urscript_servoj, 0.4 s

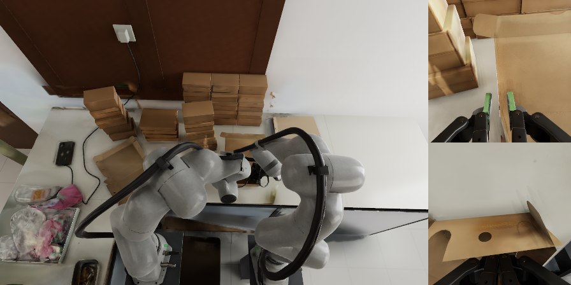R joints -21 12 23 -153 49 150 49, 367 -195 17, -8 45 -89, -100 -1 9, 0. L joints -59 24 11 -134 117 135 -155, 479 -63 67, 87 2 -49, 0 -100 -4, 26. Camera -125 8 1235, 51 -1 -86, 2 -100 2
servoj([-0.3582, 0.2026, 0.4029, -2.6642, 0.8620, 2.6203, 0.8510]) # right
rq_move(255) # right
servoj([-1.0259, 0.4213, 0.1907, -2.3367, 2.0400, 2.3590, -2.7128]) # left
rq_move(182) # left

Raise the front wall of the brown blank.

servoj([-0.3585, 0.2345, 0.3995, -2.6557, 0.8716, 2.6557, 0.8424]) # right
servoj([-1.0148, 0.4217, 0.1773, -2.3313, 2.0370, 2.3483, -2.7042]) # left
rq_move(183) # left
